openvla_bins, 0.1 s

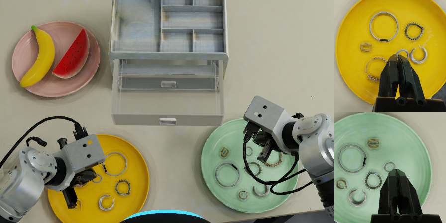R 177 56 861, -42 13 90, 51 -79 35, 0. L -143 120 834, 45 18 87, 42 82 -39, 3. Camera 874, 0 -41 -91

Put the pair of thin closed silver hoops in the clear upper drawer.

128 128 128 128 128 128 0 128 128 128 128 128 128 0
